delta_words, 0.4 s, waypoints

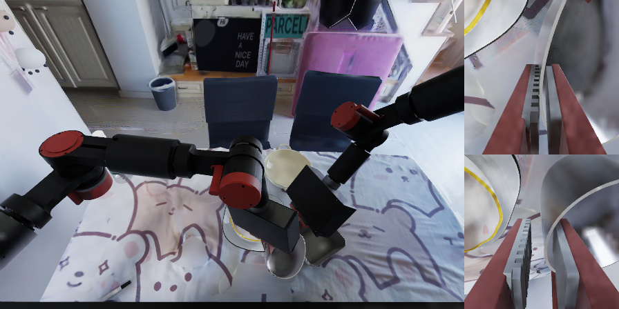R 138 535 214, -49 79 -36, 24 -28 -93, 12. L 88 534 180, 23 96 -17, 77 -28 -58, 3. Base. Head 0 49. Camera 671, 0 75 66, 100 0 0

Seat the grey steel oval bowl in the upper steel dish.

R near 2 tipaway 0 close 12 L down 1 close 2
